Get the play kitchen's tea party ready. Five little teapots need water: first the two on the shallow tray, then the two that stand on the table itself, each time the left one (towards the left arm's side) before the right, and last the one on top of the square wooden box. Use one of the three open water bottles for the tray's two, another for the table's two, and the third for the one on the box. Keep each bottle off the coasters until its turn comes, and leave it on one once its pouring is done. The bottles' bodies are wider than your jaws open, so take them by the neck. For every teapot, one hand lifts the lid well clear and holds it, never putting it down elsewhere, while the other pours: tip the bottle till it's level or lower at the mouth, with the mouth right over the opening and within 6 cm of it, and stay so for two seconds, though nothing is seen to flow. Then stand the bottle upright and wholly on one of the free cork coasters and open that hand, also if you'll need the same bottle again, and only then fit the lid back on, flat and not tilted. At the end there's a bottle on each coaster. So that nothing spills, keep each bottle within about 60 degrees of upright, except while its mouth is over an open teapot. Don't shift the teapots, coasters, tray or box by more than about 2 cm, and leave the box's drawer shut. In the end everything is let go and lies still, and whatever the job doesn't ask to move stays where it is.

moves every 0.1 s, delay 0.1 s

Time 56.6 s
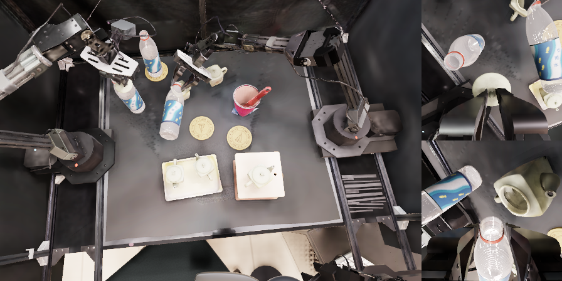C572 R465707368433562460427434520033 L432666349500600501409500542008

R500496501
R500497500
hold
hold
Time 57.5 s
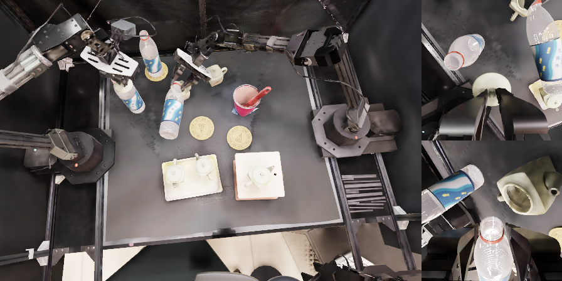C572 R465705368432562460428434520033 L432666349500600501409500542008

hold
hold
hold
hold
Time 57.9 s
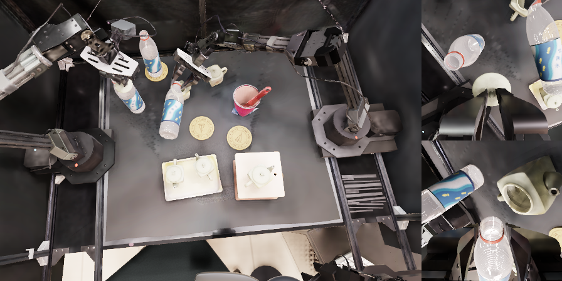C572 R465705368432562460428434520033 L432666349500600501409500542008

hold
hold
hold
hold
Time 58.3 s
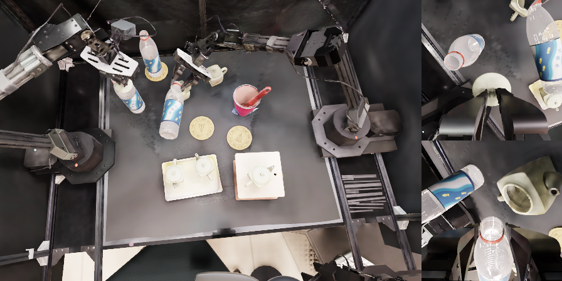C572 R465705368432562460428434520033 L432666349500600501409500542008

hold
hold
hold
hold
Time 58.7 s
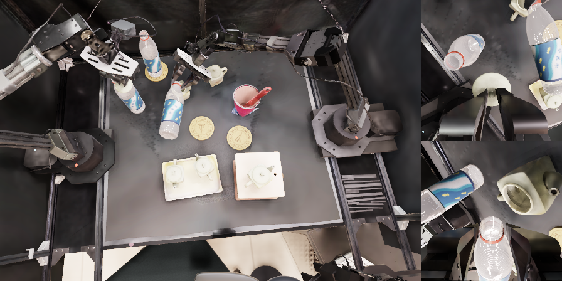C572 R465705368432562460428434520033 L432666349500600501409500542008

hold
R500498500503500499490
R501495500506501499490 L500500500
R502488500514501498490
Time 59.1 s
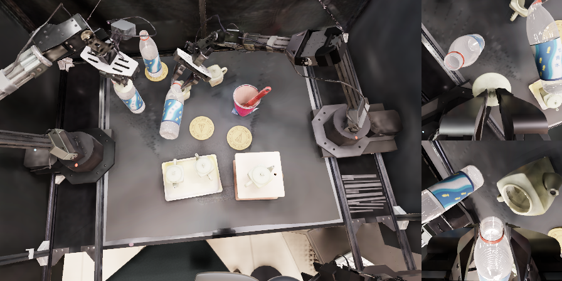C572 R466705369432563462428434519033 L432666349500600501409500542008

R501483498520500497490
R499476494528499496490
R499473494534499495490
R499471497537499495490
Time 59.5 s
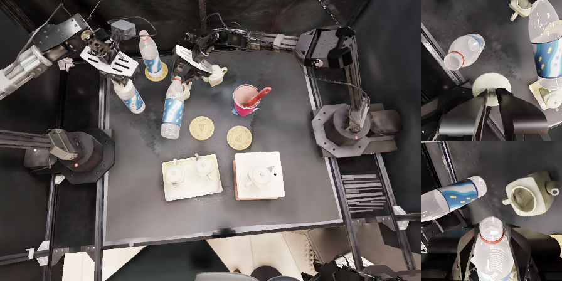C572 R467698371434573481425433503033 L432666349500600501409500542008

R499471498537498495490
R498472501537498494490
R498470505538498495490
R497467503533500496490
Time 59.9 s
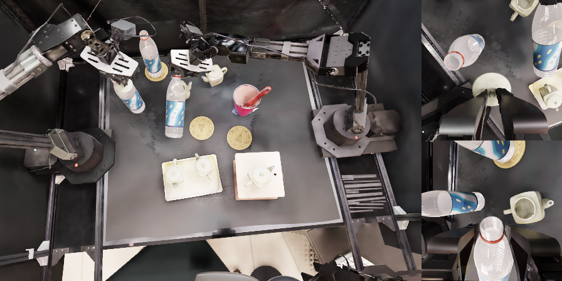C572 R468689371440579513421444476033 L432666349500600501409500542008

R497464499529501498490
R503460488524505501490 L504502502
R509455478522509503490 L508505505500500501493
R521459464520509503490 L518513512499500502493
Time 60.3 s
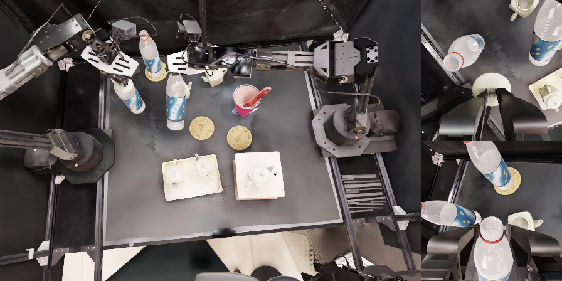C572 R469677370443572540418455465033 L433667349500600501409499542008

R529466454520508501490 L526519518499500502493
R543475450521505498490 L536528525499500502493
R553482448522503495490 L544534530
R560490450524499493490 L549541533
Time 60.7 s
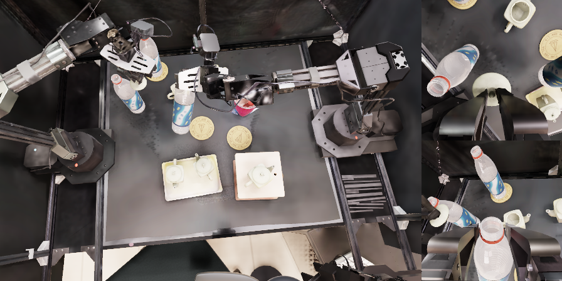C572 R482665355448560560415461465033 L443675356497600499410498543008

R564496454525497491490 L550544535
R566505458525494489490 L547545532501499498493
R565510461525492489490 L543544530502499497493
R555518469522492490490 L533539523502499497493
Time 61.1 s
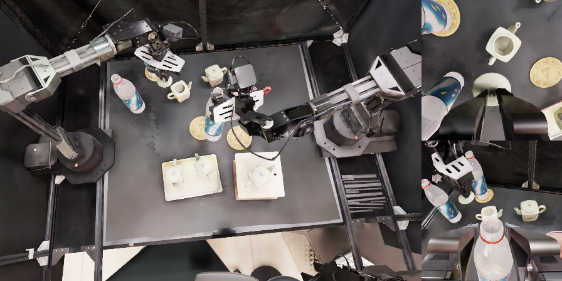C572 R506663339450548572414481453033 L459691367497600499410498543008

R546522475519492491490 L524533518502500497493
R529527485514494494490 L512523511
R516530490510496496490 L504516506
R505529495507498498490 L500507503
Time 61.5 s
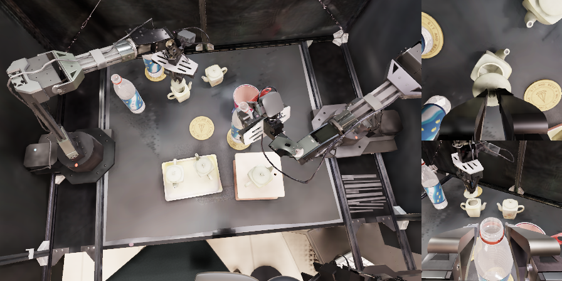C572 R521669332448539576417497445033 L468703373499600501410499543008

R500526497505498498490 L497503501
R498521497505498498490 L496501500
R497515497504498498490 L495500500
R496511496504499498490 L495500500
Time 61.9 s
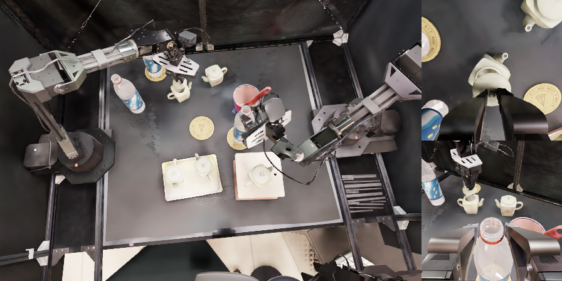C572 R523674332448538576417497444033 L468704373500600502410500543008

R496510496504499498490 L495499500
R496509497504499498490 L497499500
R496508496504499499490 L498498500
R497506497503499499490 L499497500
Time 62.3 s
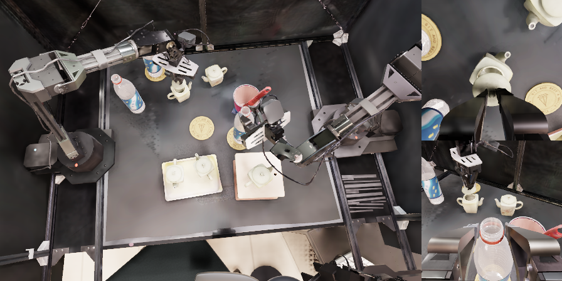C572 R523675332448537577417499444033 L467705373499600501410499543008

R498503497 L500496501
R500502499 L500496501
L500497500
hold
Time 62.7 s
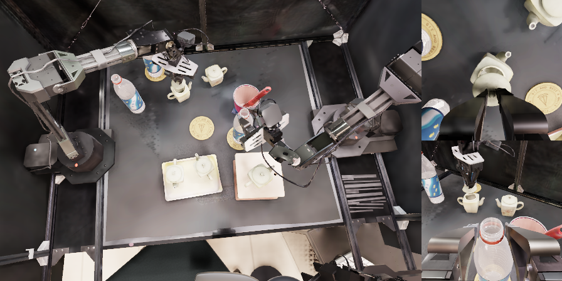C572 R522676331447536577418501443033 L467705373500600501410499543008

hold
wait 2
R501504501
R501506501
R500507500
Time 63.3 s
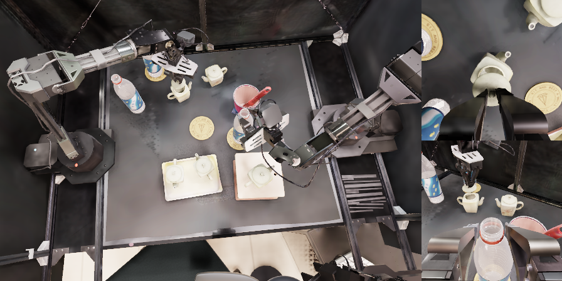C572 R522677331447536577417501444033 L467704373500600501410500543008

R500508500
R500506500
R500503500
hold
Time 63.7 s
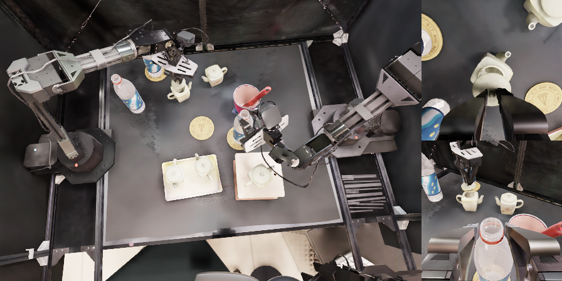C572 R522679331448536577417501444033 L467704373500600501410500543008

hold
R499501500499500500521
R500500500499500500521
R500501500499500500518
hold
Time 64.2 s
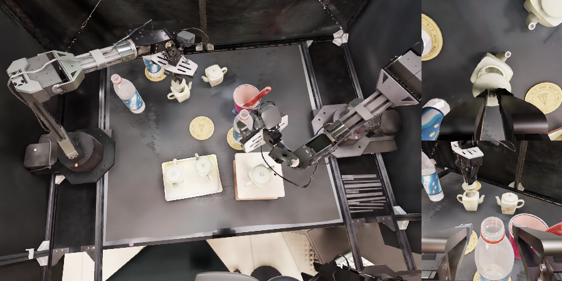C572 R522679331447536577418501443051 L467704373500600501410499543008

hold
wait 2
L500507500
L499514500
L499517500
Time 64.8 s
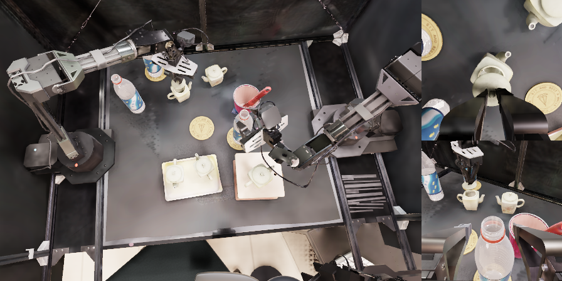C572 R522679331447536577418501443052 L467705373500600501410500543008

L499519500
L499516500
L499514499
L500512499
